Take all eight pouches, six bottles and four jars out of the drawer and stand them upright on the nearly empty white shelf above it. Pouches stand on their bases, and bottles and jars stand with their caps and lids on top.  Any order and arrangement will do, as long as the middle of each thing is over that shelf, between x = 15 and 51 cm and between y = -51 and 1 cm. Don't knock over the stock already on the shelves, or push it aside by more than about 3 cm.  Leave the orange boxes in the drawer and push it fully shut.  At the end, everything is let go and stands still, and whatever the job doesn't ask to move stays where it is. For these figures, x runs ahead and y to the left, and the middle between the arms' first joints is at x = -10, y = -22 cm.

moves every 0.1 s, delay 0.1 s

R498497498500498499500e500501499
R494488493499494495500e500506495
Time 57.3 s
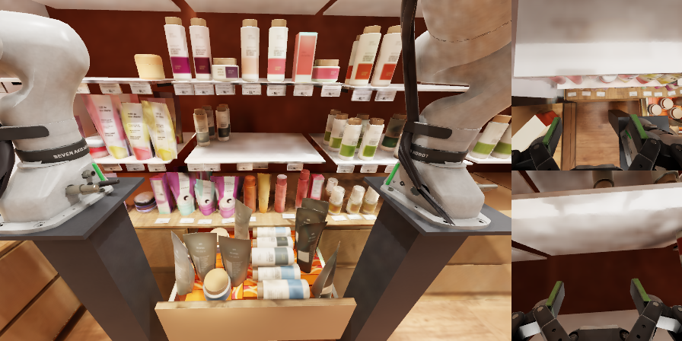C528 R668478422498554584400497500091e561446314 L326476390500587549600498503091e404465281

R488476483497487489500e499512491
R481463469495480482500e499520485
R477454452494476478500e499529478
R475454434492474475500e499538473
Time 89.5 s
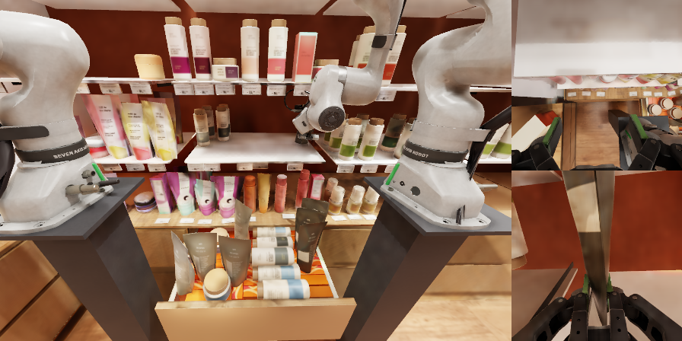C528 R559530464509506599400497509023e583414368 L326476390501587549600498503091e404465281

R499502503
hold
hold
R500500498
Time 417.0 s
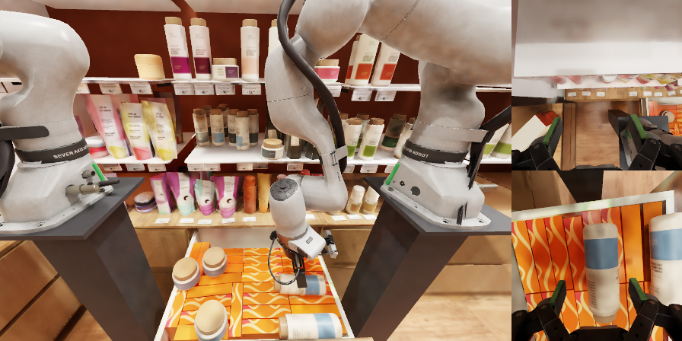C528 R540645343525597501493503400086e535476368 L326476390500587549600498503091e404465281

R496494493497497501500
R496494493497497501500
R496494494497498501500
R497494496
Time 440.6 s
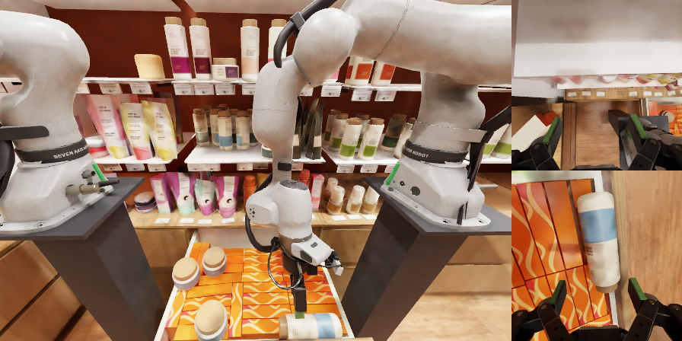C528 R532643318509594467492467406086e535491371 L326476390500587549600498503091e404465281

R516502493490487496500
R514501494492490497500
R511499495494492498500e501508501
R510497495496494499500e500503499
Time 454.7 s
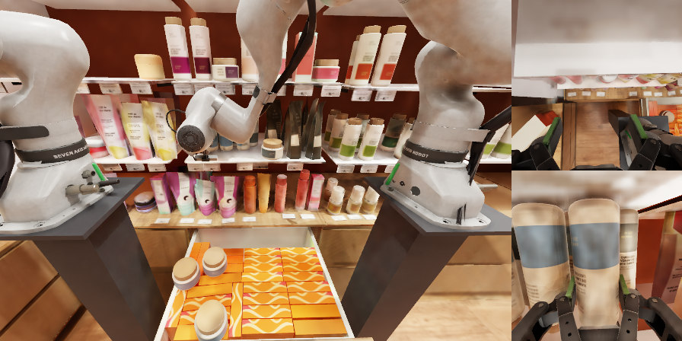C528 R452549445490517598400500490057e541454364 L326476390500587549600498503091e404465281

R481497508
R483497505
R486497501
R491497498
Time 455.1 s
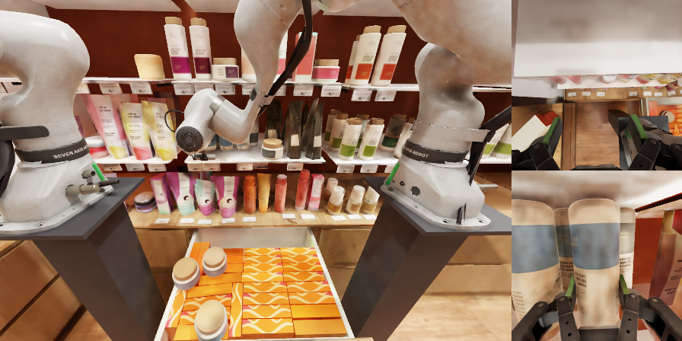C528 R448549447489515598401500489057e540456364 L326476390500587549600498503091e404465281

R496497497
R500497498
R502497498
R502497498
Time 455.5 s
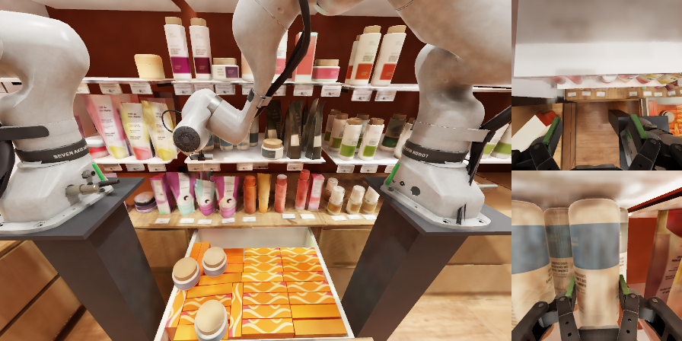C528 R446549447488515598401500488057e540457364 L326476390500587549600498503091e404465281

R502497498
R502497498
R502497498
R503497498
R503497499
R503497499
R503497500
R503497500
R503498500
R504499500
R504500500
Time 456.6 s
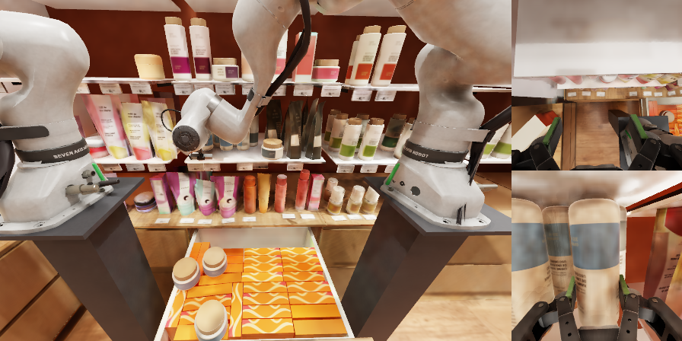C528 R446548447488515598401500488057e540457364 L326476390500587549600498503091e404465281

R504500499
R502500499
hold
hold
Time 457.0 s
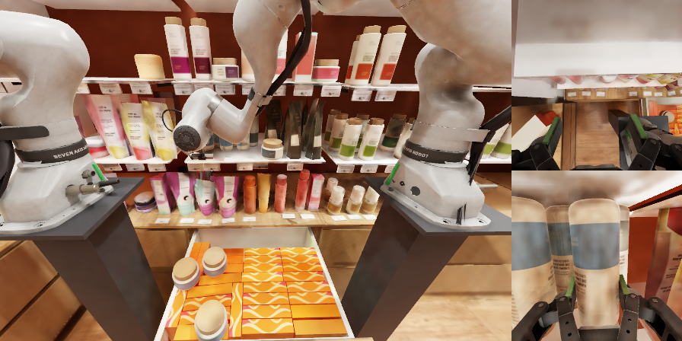C528 R447548447489515598401500488057e540457364 L326476390500587549600498503091e404465281

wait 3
R500504499
R501508498
R500508498
R500507499
R499505500500500501514
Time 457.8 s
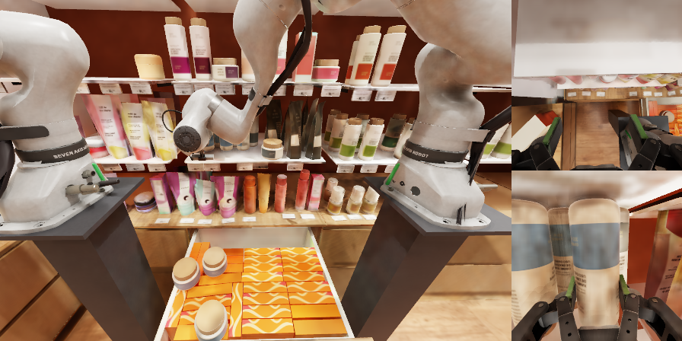C528 R448549446488516598401501488057e540456364 L326476390500587549600498503091e404465281

R499504501500500501514
R499504501500500501514
R499504501500500501511
R498506500
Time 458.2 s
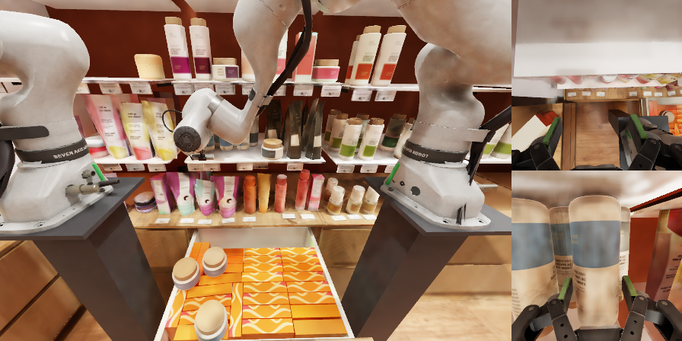C528 R448549446489515598401501489071e540456364 L326476390500587549600498503091e404465281

R498506500
R498506500
R498506500
R498506500
R498506500
R498506500
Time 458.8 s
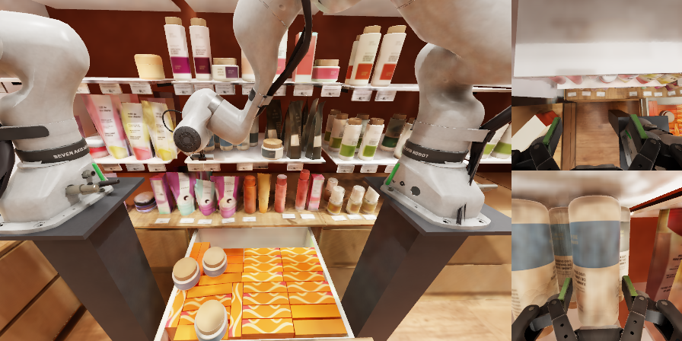C528 R448549446489515598401500489071e540457364 L326476390500587549600498503091e404465281

R499500486
R501493472
R502490469
R507488461
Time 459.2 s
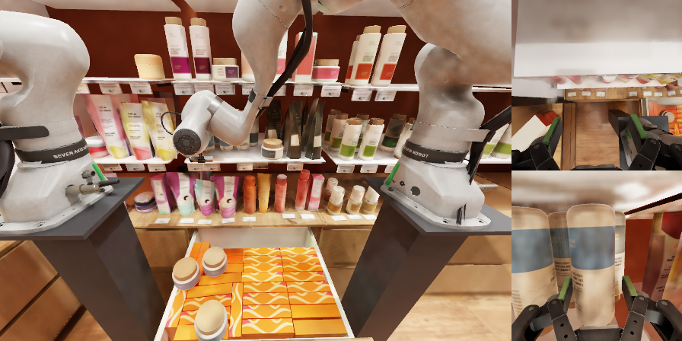C528 R446550441486515598401500486071e540457362 L326476390500587549600498503091e404465281

R514487458
R518487457499503499500
R520487455499503499500
R521488454499503499500
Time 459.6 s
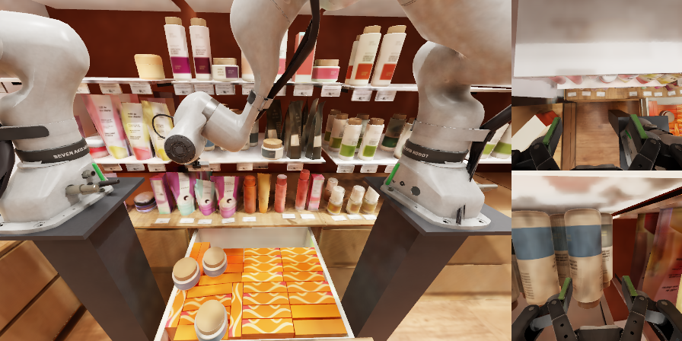C528 R445549428486515598401500485071e540456357 L326476390500587549600498503091e404465281

R522489453499503499500
R521490465499503499500
R521493464499502499520
R521495464498502499520
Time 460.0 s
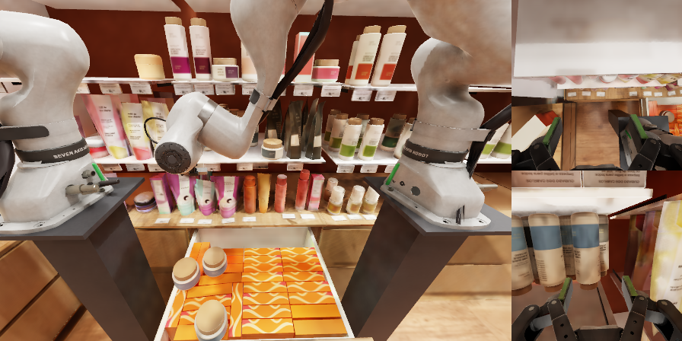C528 R447549415485515598401500485071e541454351 L326476390500587549600498503091e404465281

R522497459498501499520
R520495467498502499507
R522503469497499497500
R523512472496496496500
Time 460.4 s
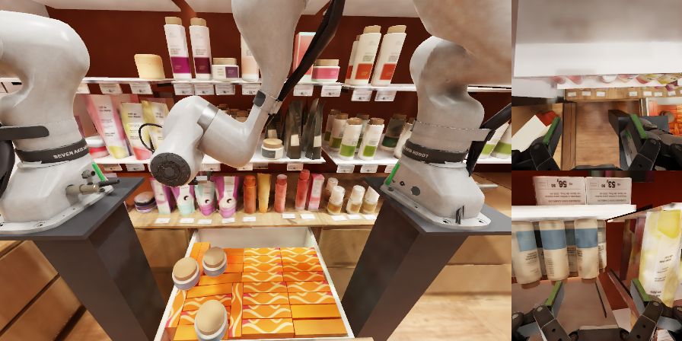C528 R449551404483516597401500483091e542454348 L326476390500587549600498503091e404465281

R525519473494494495500
R525526474493491495500
R523528475492488495500
R520529476492486495500
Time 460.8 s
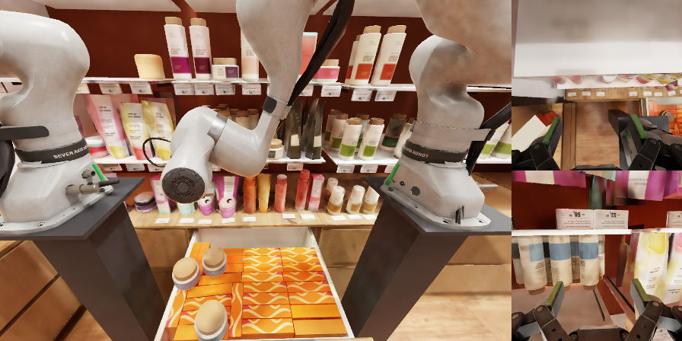C528 R453562396477523595403503476091e543453346 L326476390500587549600498503091e404465281

R517518483494489496500
R517518483494489495500e509485497
R516519481494488495500
R516524478493486495500
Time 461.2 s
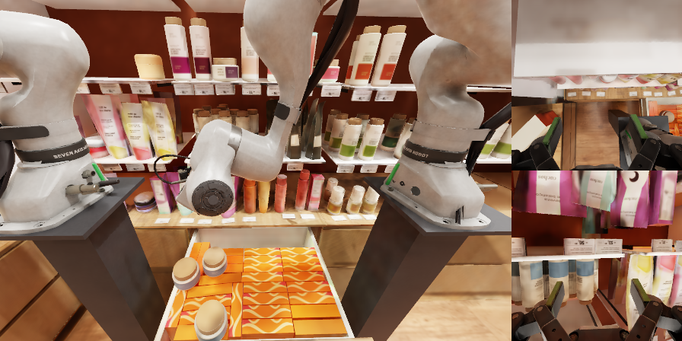C528 R457572390468530590406505465091e543453345 L326476390500587549600498503091e404465281

R515516483495489496500
R516518484495489496500
R515521483494488496500
R515528479493486496500
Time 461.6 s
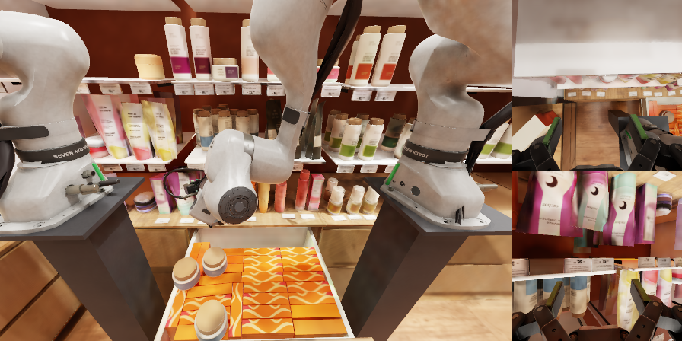C528 R460581384460537584411506454091e543453344 L326476390500587549600498503091e404465281

R514521484495489496500
R514524484495489496500
R513528481495488496500
R513535478494487496500
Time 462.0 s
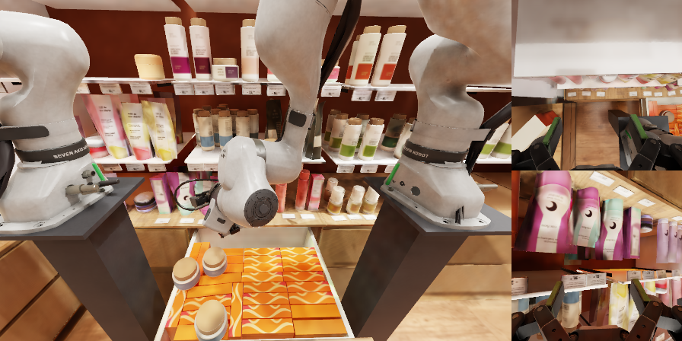C528 R463590379452544576418506444091e543454344 L326476390500587549600498503091e404465281

R512528483495490496500
R512529482495489496500
R512531480495488496500
R513535477494487496500
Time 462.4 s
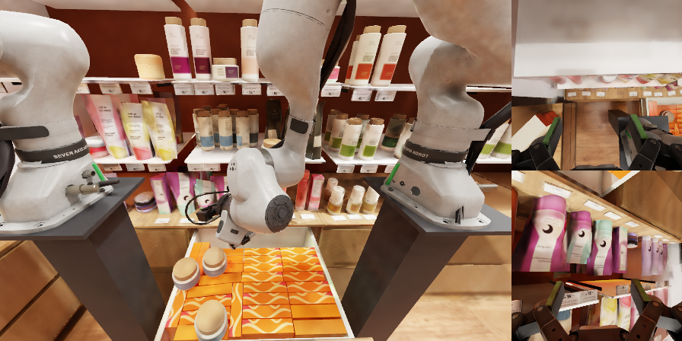C528 R466600373446550567425506435091e541457344 L326476390500587549600498503091e404465281

R512527482495490496500
R512529481495489496500
R511531478494488496500
R511535475493487496500
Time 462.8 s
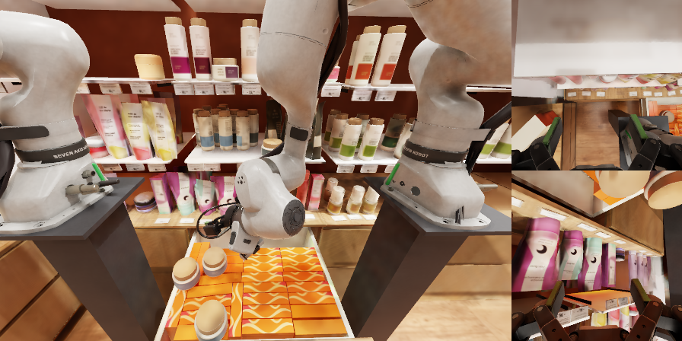C528 R469610368441556558433505426091e540462343 L326476390500587549600498503091e404465281

R509528480494490497500
R507532481494490497500
R505534480494490496500
R504536480494489496500
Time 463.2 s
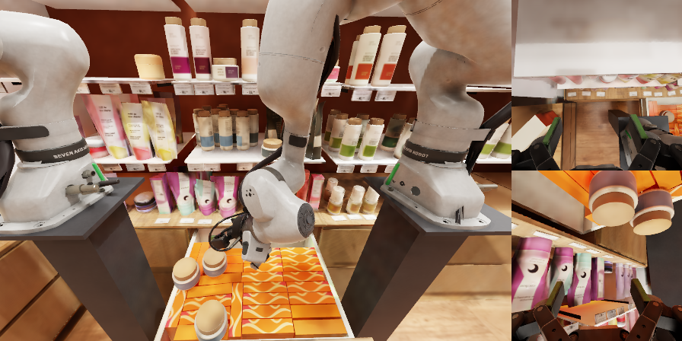C528 R473619363437561548441503419091e538466343 L326476390500587549600498503091e404465281

R502531484495491497500
R499529489496494498500
R496525493496496498500
R494522495496497499500
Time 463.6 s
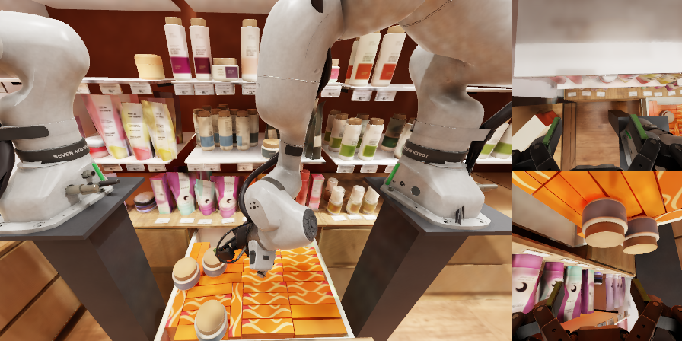C528 R474628359436565541448502415091e537473343 L326476390500587549600498503091e404465281

R493519496497497499500
R494516496497498499500
R495513496497498499500
R495512495497498499500
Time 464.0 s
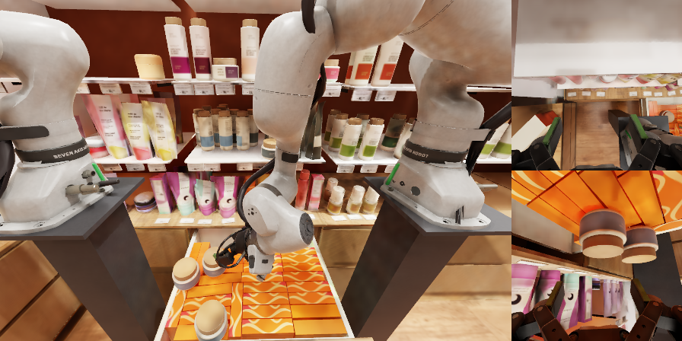C528 R473633359436566539449502414091e536477344 L326476390500587549600498503091e404465281

R495511495498498499500
R496510496498498499500
R496509496
R497506496
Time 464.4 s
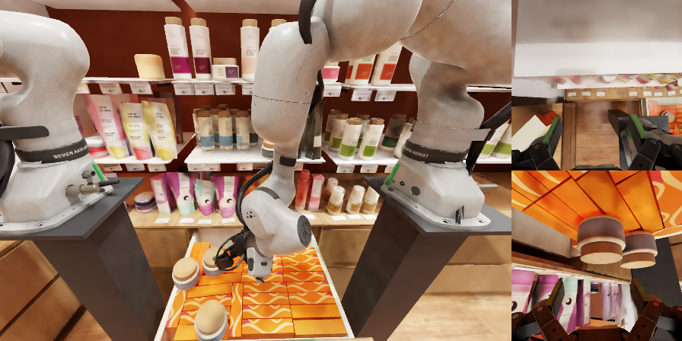C528 R472636359435566538450501413091e535480344 L326476390500587549600498503091e404465281

R497503497
R498501497
R498500497
R498500497
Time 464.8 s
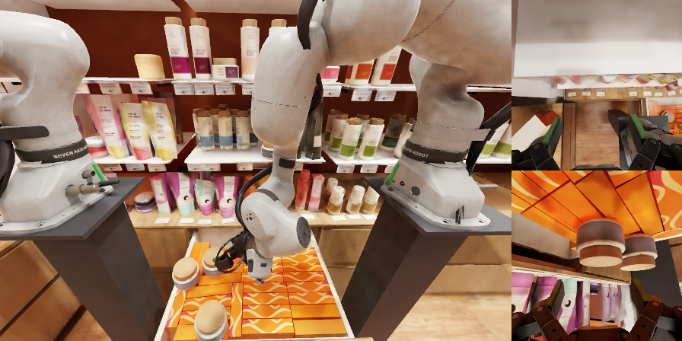C528 R472637359435566538451501413091e535481345 L326476390500587549600498503091e404465281

R498500497
R499499499
hold
hold
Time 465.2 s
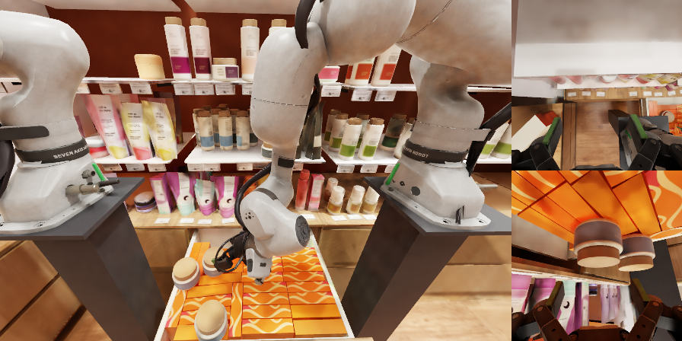C528 R471637358435567537451500413091e535481346 L326476390500587549600498503091e404465281

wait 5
R496506501
R492513503
R488521505
R485528507
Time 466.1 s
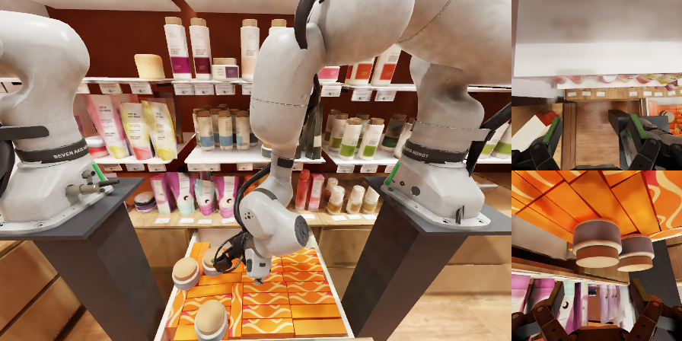C528 R470638358435567536451500413091e535483347 L326476390500587549600498503091e404465281

R485531509
R486530509
R487527508
R487520507
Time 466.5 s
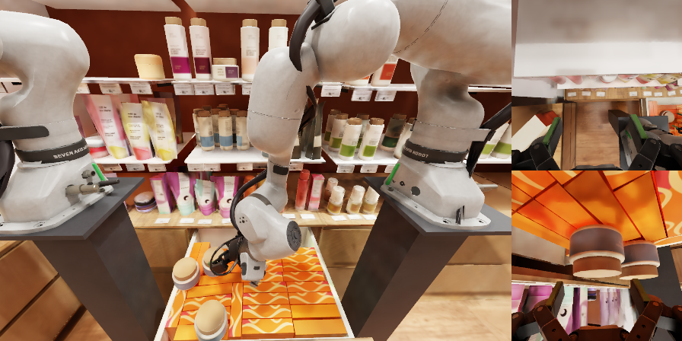C528 R467645360435567536451500413091e534489348 L326476390500587549600498503091e404465281

R488515506
R488511506
R489509506
R490509506
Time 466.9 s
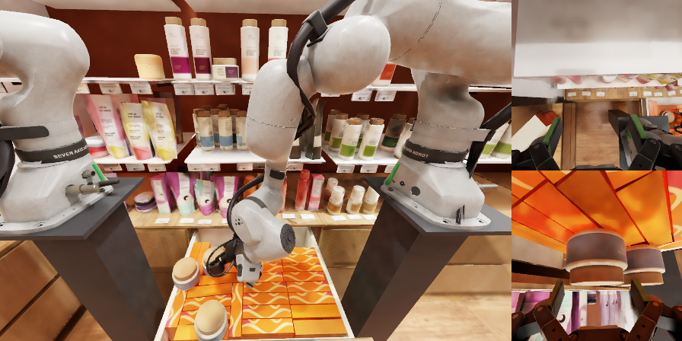C528 R464647361435567536451500413091e534493350 L326476390500587549600498503091e404465281

R490509507
R493509506
R496508505
R498507503
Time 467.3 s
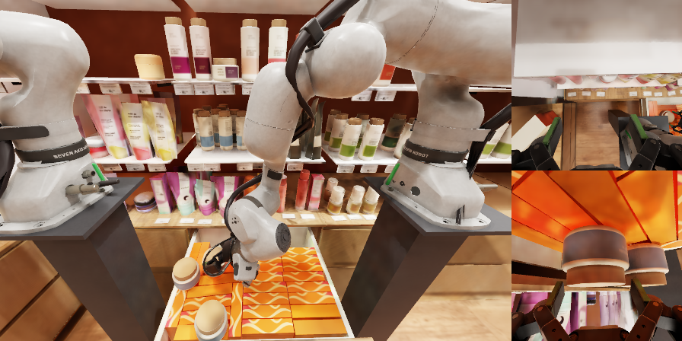C528 R461648362435567536451500413091e534495351 L326476390500587549600498503091e404465281

R499507502
R499506502
R499506502
R499505502
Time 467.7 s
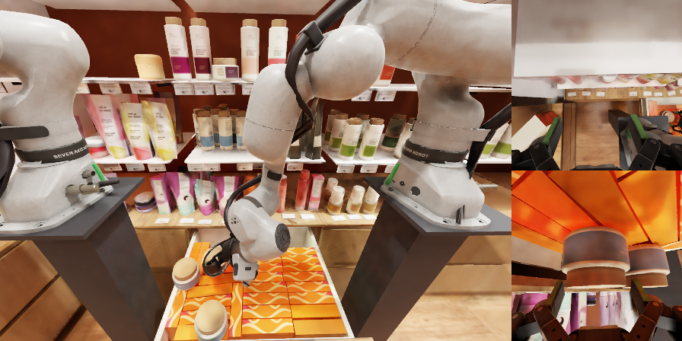C528 R461648363435567536451500413091e534496351 L326476390500587549600498503091e404465281

R499504502
R499502501
hold
hold
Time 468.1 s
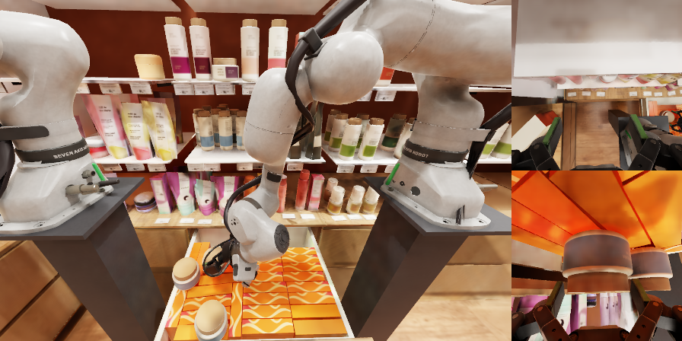C528 R461650363435567536451500413091e535497351 L326476390500587549600498503091e404465281

hold
hold
hold
hold
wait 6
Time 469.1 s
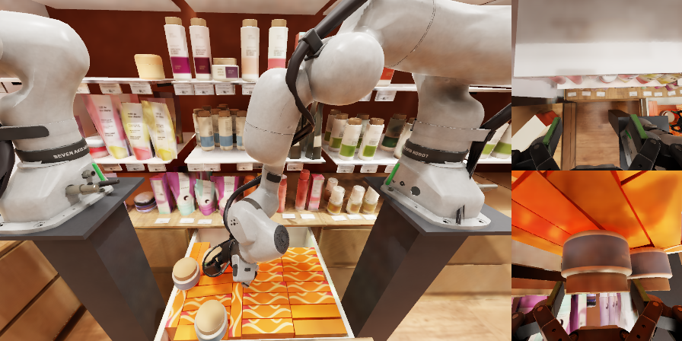C528 R461650363435567536451500413091e535497351 L326476390500587549600498503091e404465281

hold
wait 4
R501499500500500500460
R501499500500500500460
R501499500500500500460
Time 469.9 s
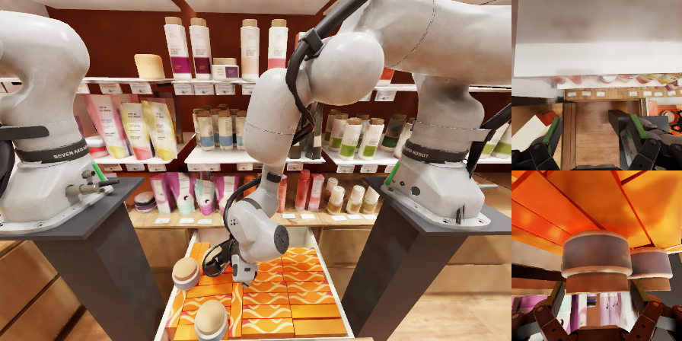C528 R461650363435567536451500413076e535497351 L326476390500587549600498503091e404465281

R501499500500500500460
R501499500500500500460
R501499500500500500460
hold
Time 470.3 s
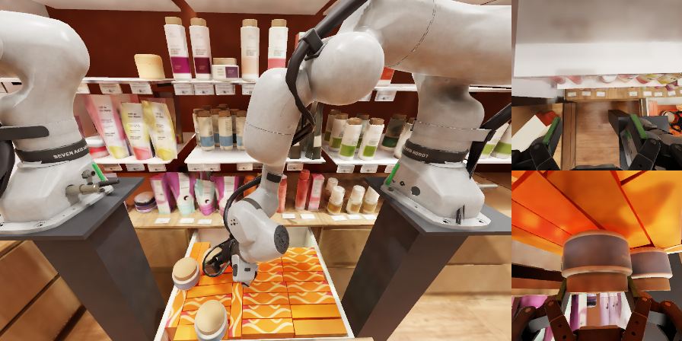C528 R461650363435567536451500413076e535496351 L326476390500587549600498503091e404465281

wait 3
R501484500
R501469500
R502449505500506501490
R502431509500512501490
R505424514500518501490
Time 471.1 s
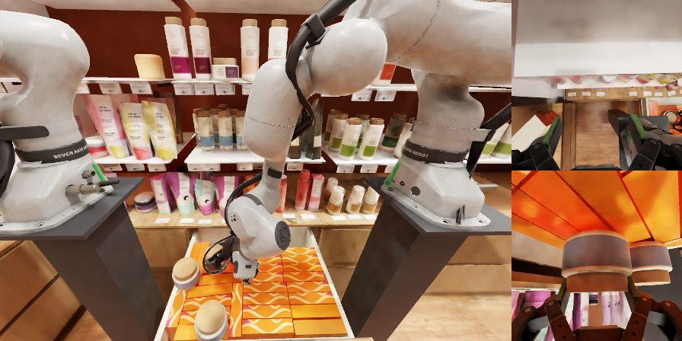C528 R462643364438568539447500415076e535489350 L326476390500587549600498503091e404465281

R508423517501522501490
R511428520501524501490
R513433522502525502490
R513436523502525502490
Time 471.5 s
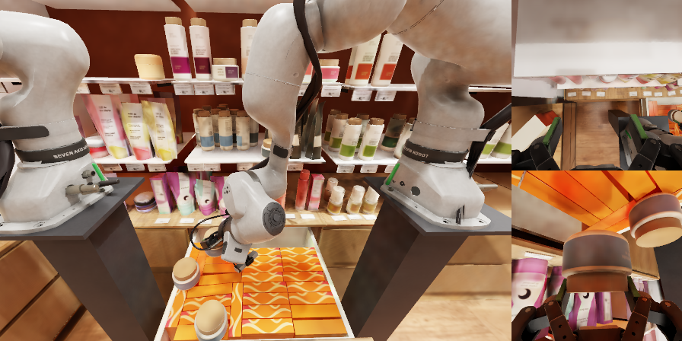C528 R465623369450569553427500431076e536472350 L326476390500587549600498503091e404465281

R512438522502525502490
R511438521502525502490
R510437520502525501490
R510437521501526501490
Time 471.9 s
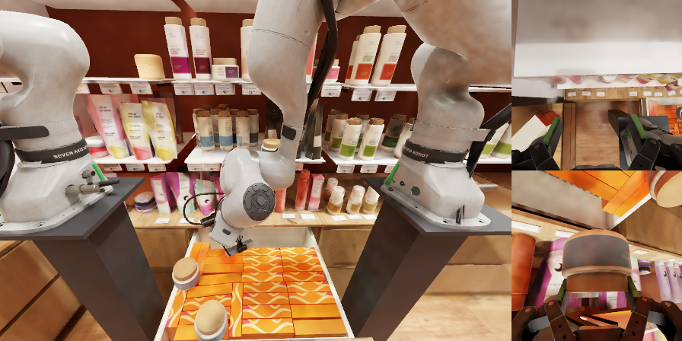C528 R470607375466568565411500454076e540459351 L326476390500587549600498503091e404465281

R509437522501526501490
R509437523501526501490
R509437523501525501490
R509437522501525501490
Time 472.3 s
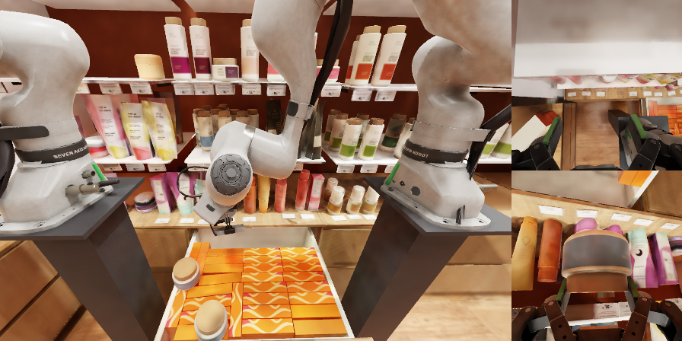C528 R474591381486567573402501480076e545448353 L326476390500587549600498503091e404465281

R509437522501525501490
R508437521501526501490
R507438521500526501490
R506438522500526501490
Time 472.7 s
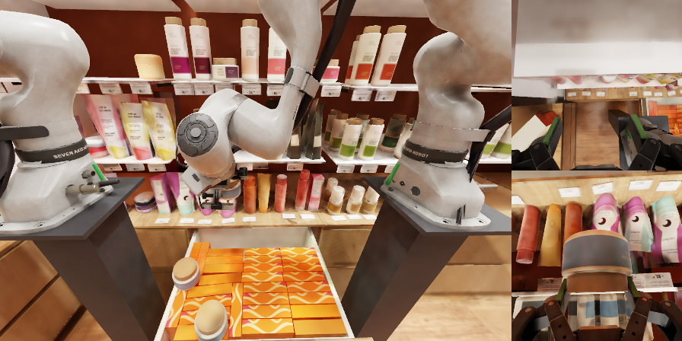C528 R479575387506567574400501508076e550440356 L326476390500587549600498503091e404465281

R504438524500526501490
R504447530501521501490
R504456535501517501490
R502470530500511501490
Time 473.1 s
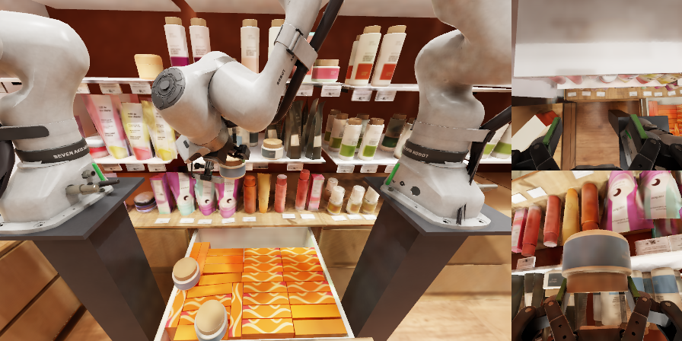C528 R483560394523567571405500531076e554434359 L326476390500587549600498503091e404465281

R504481534500507500490
R506487539500503500490
R508490540
R509491544e510491510
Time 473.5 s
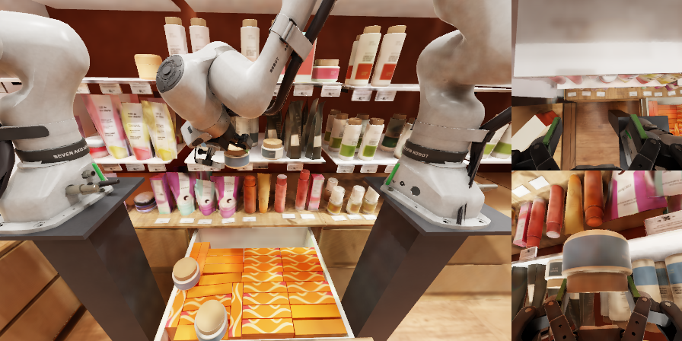C528 R488558404529567568407502537076e557432363 L326476390500587549600498503091e404465281

R507490547e511490510
R505488546502498502490
R503488543502497502490
R500488538502497502490
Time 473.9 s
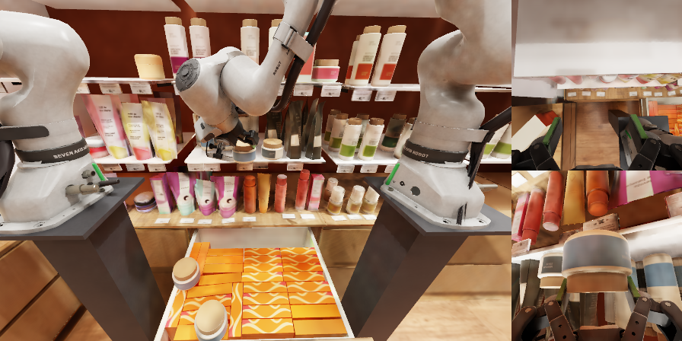C528 R493558416531567567408503539076e558430366 L326476390500587549600498503091e404465281

R498489533502496503490
R496489529502496503490
R494489524502496502490
R492491519502496502490
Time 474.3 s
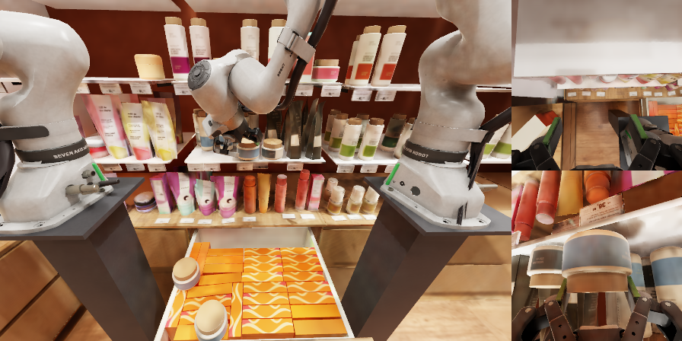C528 R496559423530568567408502539076e560429368 L326476390500587549600498503091e404465281

R490493516502496502490
R489496515503496502490
R489497515503496502490
R488499516503496502490
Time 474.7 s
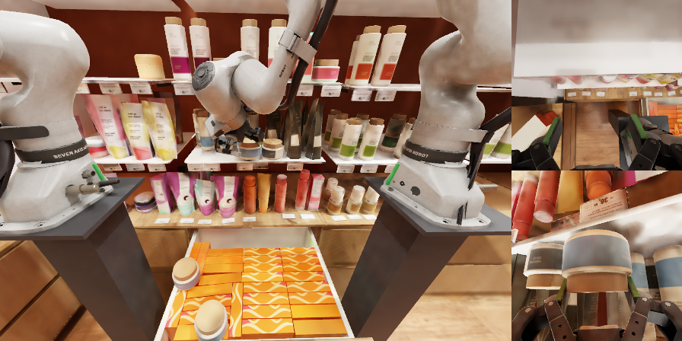C528 R497560424530568567408503539076e560429368 L326476390500587549600498503091e404465281

R488500516503497502490
R487499515503497502490
R486498513503497502490
R485497512503497503490
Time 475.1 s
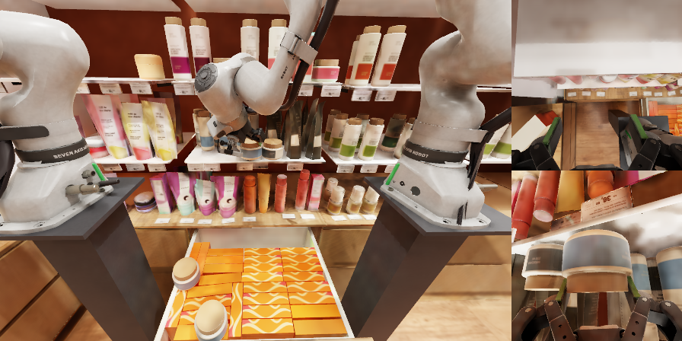C528 R498560425530568567408503539076e560429369 L326476390500587549600498503091e404465281

R485497512503497502490
R485497512503497502490
R486498511503498502490
R488499507
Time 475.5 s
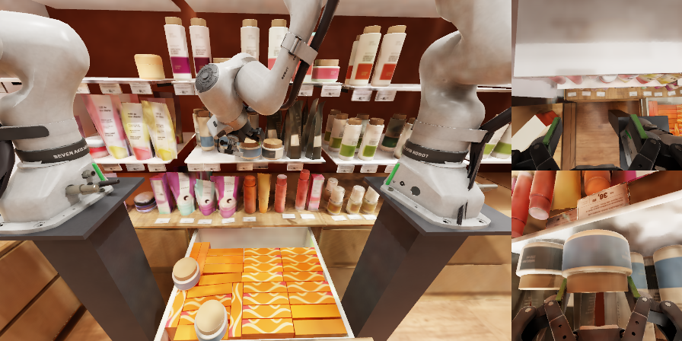C528 R497559427528567569407502536076e560429369 L326476390500587549600498503091e404465281

R491500504
R494502501
R497502499
R499502498
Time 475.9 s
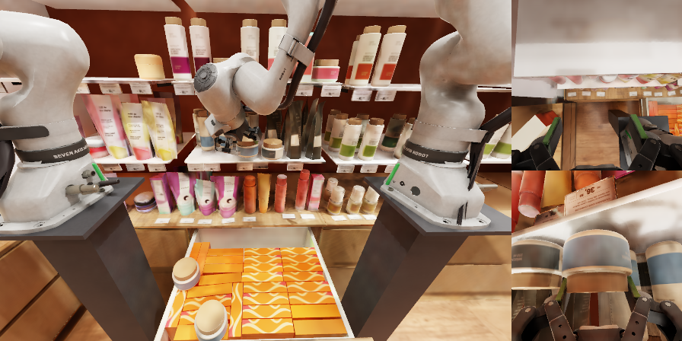C528 R494559429527567570407500536076e559430370 L326476390500587549600498503091e404465281

hold
R501499499
R501498499
R502497500
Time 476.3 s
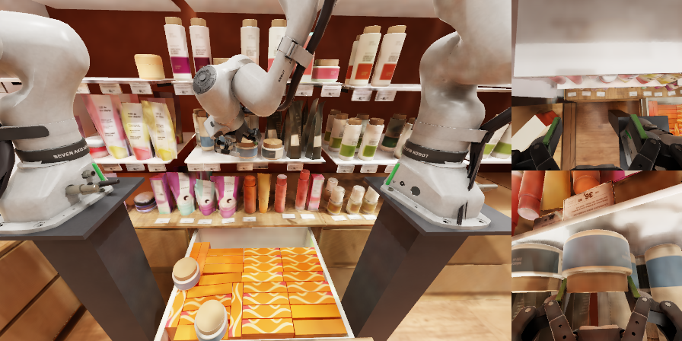C528 R494560428527567570407500536076e559430370 L326476390500587549600498503091e404465281

R502497500
R502497500
R502497500
R502498500
R502498500
R501498500
R501498500
R501498500
R501498500
hold
R501503501
R501507502
R501507502
R501507501
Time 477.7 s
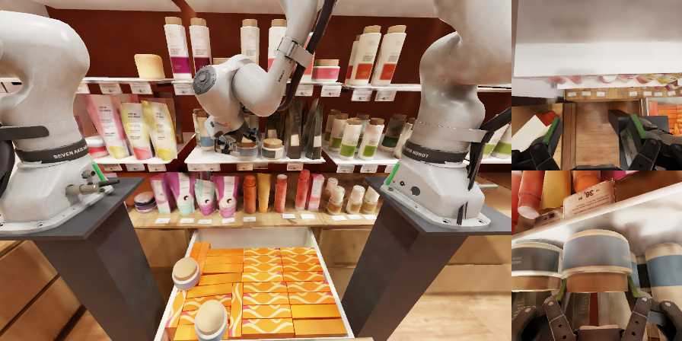C528 R494560429527566570407500536076e559430370 L326476390500587549600498503091e404465281

R501507500499500500515
R501507500499500500515
R501507500499500500515
R501507500499500500513
